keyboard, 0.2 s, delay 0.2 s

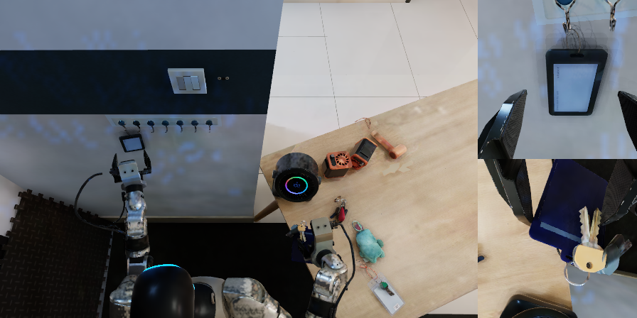R 205 983 226, -21 72 67, -97 -8 -22, 58. L -342 892 466, -22 -5 97, 97 12 22, 80. Camera 1121, -1 89 45, 100 1 0

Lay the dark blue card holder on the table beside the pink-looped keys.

R> d24 f6 s18 k4 e4 l2 x40
